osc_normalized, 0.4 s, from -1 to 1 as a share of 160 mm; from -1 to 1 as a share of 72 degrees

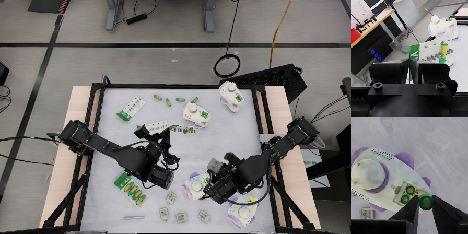R -148 -140 189, 20 29 -93, 81 -58 -1, 13. L -7 42 309, 86 -44 -27, -52 -69 -50, 1. Camera -287 16 1031, 42 0 -91, 1 -100 1

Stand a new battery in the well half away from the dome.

[-0.011, 0.011, -0.032, -0.017, 0.006, 0.002, 1.00, 0.000, 0.000, 0.000, 0.000, 0.000, 0.000, 1.00]
